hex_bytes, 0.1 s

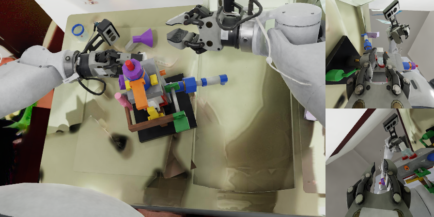R -129 623 404, -96 8 25, -9 81 -58, 22. L -222 708 381, 100 1 -3, 2 -100 5, 16. Camera 847, -21 92 34, 97 23 0

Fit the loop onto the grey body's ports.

800800800800800800D1E7E77FE805800800800FFF
